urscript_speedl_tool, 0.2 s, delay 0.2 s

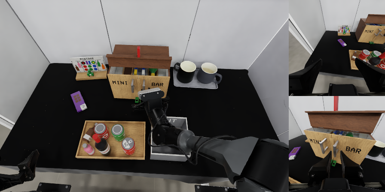R 8 487 361, -26 24 93, 96 -1 27, 23. L -365 440 95, -6 53 85, 100 -2 8, 99. Camera 638, 0 82 57, 100 0 0

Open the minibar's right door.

speedl(in_tool([0.001, -0.002, 0.028, 0.00, 0.00, 0.00]), a=5) # right
rq_move(193) # right
speedl(in_tool([0.000, 0.000, 0.000, 0.00, 0.00, 0.00]), a=5) # left
rq_move(0) # left
